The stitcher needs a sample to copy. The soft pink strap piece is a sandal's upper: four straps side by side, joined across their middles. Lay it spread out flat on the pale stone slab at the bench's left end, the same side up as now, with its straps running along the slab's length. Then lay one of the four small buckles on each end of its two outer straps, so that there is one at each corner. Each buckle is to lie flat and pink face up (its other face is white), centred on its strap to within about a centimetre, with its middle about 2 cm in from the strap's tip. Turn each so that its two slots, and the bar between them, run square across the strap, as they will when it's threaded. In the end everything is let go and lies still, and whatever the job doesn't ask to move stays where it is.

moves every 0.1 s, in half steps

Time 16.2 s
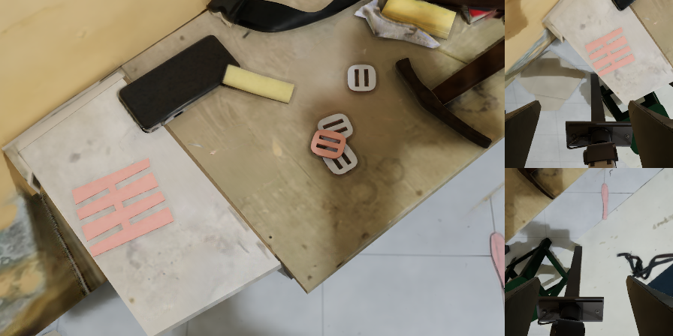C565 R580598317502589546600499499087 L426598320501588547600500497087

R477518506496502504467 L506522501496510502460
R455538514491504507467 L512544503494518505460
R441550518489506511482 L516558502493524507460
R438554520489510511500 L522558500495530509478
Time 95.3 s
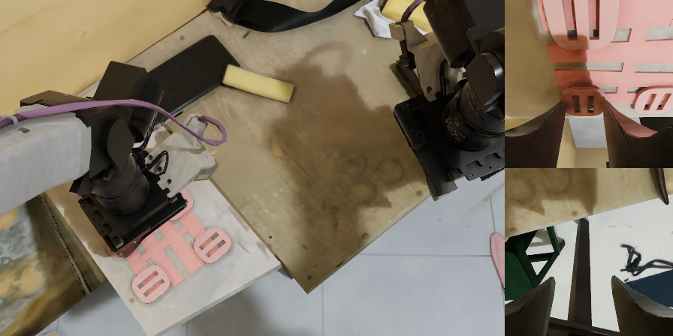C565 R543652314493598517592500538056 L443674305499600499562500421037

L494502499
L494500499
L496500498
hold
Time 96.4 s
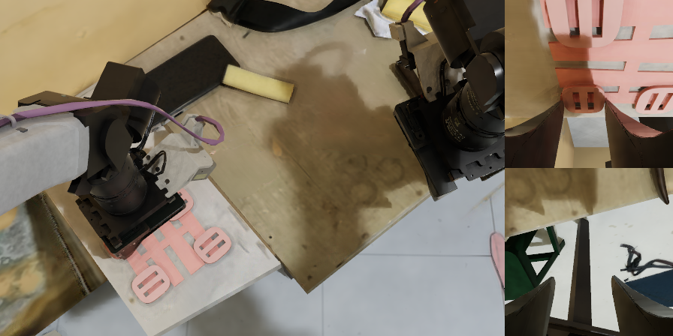C565 R543652314493598517592500538056 L443674305499600499563500422044

L500500500500500500505
hold
hold
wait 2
L501490510
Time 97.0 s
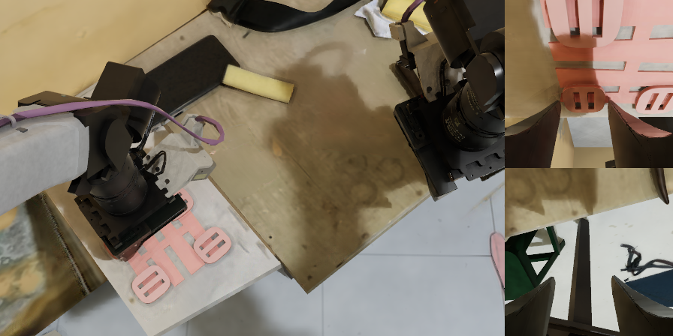C565 R543652314493598517592500538056 L443674305499600499563500422046

L502480518
L504462522
L507446525
L491440515508490497500
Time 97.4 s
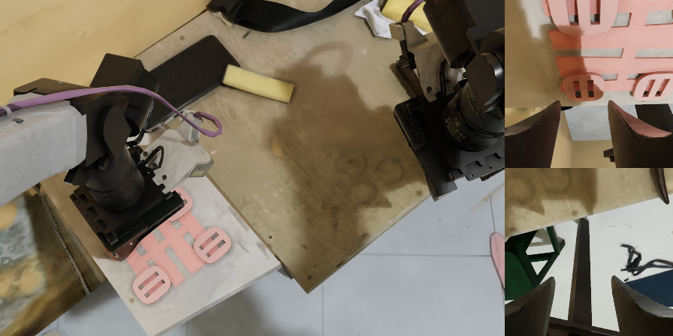C565 R543652314493598517592500538056 L442671304498600494563497423046

L474434503510478497500
L455436494514472497500
L449442489514474497500
L454456486512480497500
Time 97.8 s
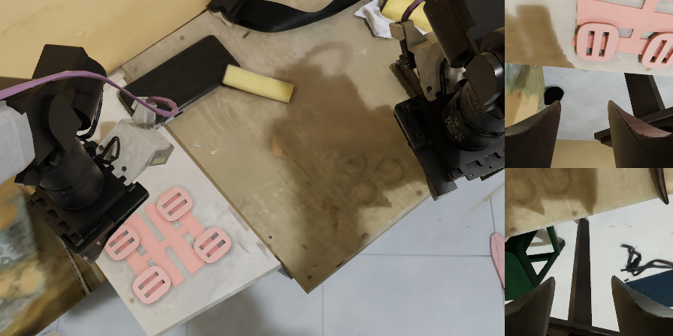C565 R543652315493598517592500538056 L434662301499600497575499434046

L451464475506484499500
L451470469504488500500
L451472469504492500500
L468478483
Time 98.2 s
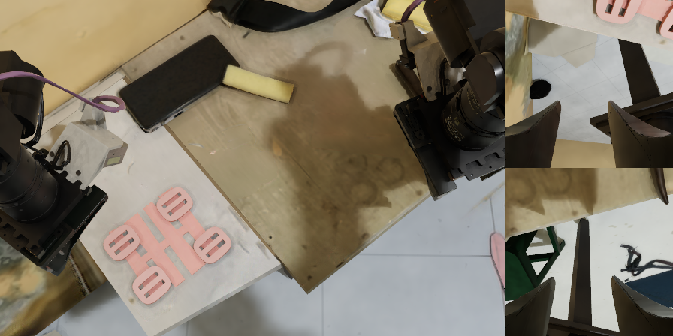C565 R543652315493598517592500538056 L426658296500600498582499443046

L474480484504500500500
L476480484502500500500
L477478486502498500500
L479480490
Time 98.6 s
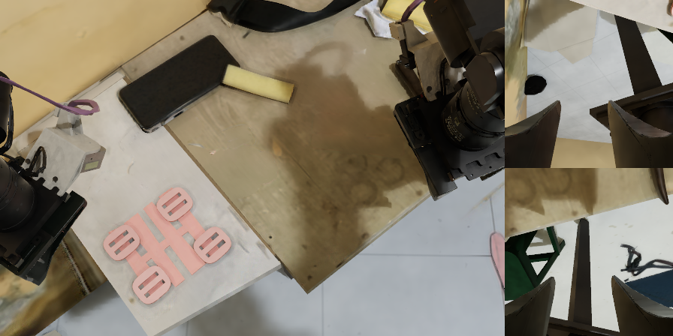C565 R543652315493598517592500538056 L422656293500600497584499446046

L483480496504502500500
L484480500506502501500
L486480501506502501500
L486478501506502501500
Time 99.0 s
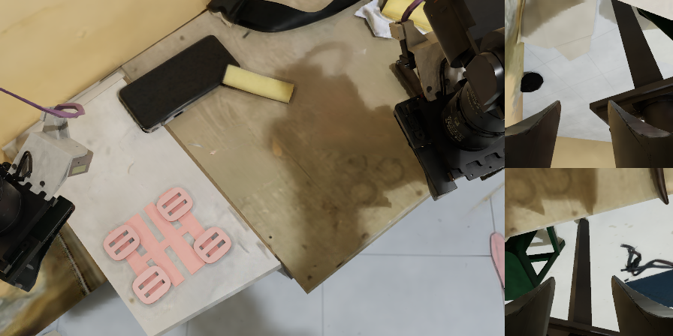C565 R543652315493598517592500538056 L420655291500600496585498448046

L484478502506502501500
L489478507508502501500
L493480511508504501500
L495482513508506501500
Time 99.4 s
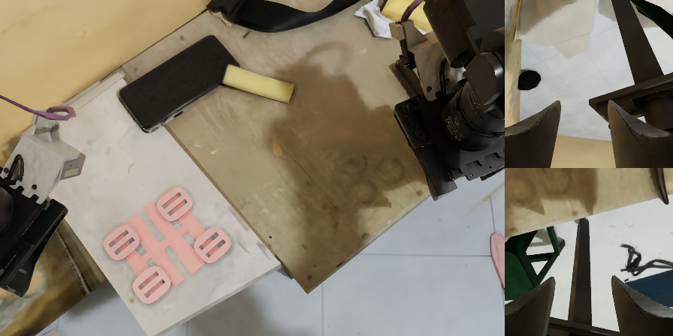C565 R543652315493598517592500538056 L419654289500600496586497449046

L495482515508504501500
L495482515508504501500
L497482514508504501500
L497484512508504501500
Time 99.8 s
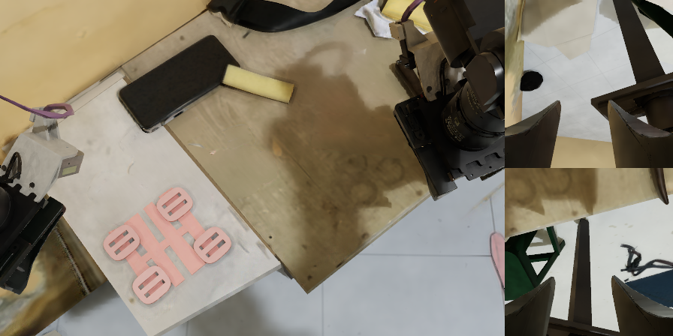C565 R543652315493598517592500538056 L418653290500600497586499448046

L499490510506504501500
L498494504
L500498502
hold
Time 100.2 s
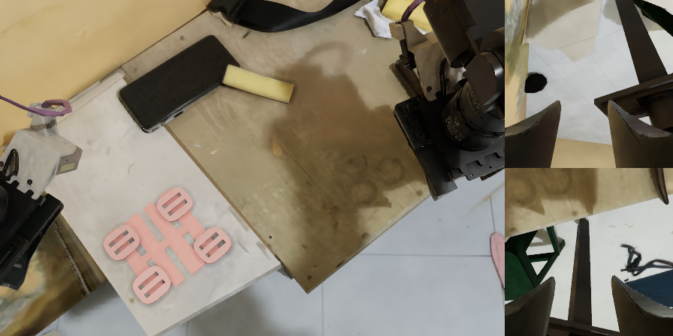C565 R543652315493598517592500538056 L418652291500600499585500447046

hold
hold
hold
hold
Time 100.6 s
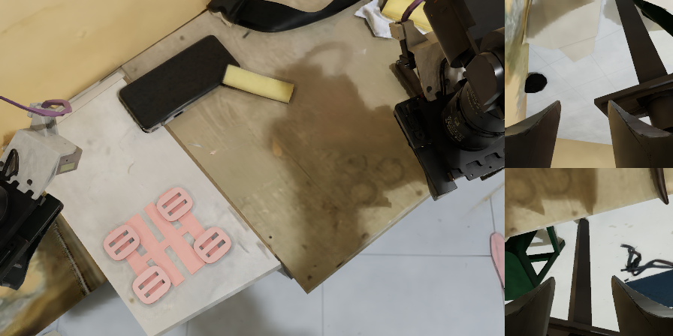C565 R543652315493598517592500538056 L418652291500600499585500447046

hold
hold
hold
hold
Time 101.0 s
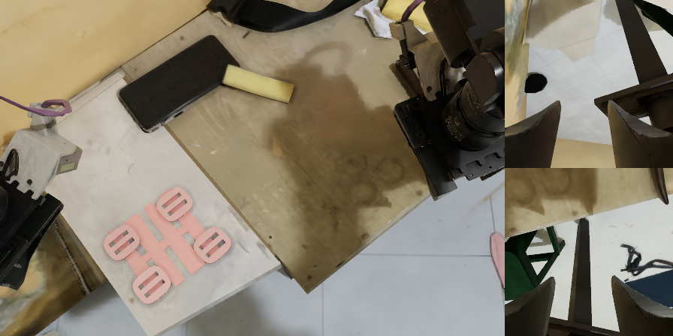C565 R543652315493598517592500538056 L418652291500600499585500447046

hold
hold
hold
hold
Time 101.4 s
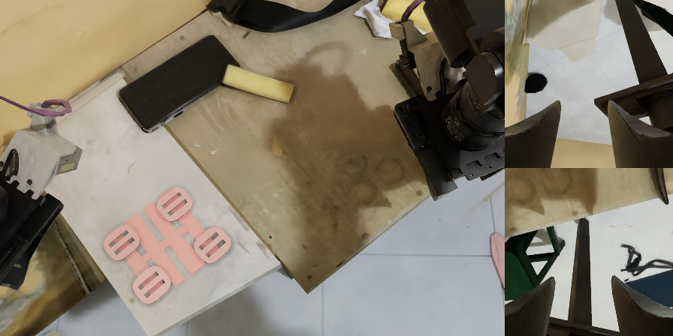C565 R543652315493598517592500538056 L418652291500600499585500447046

done
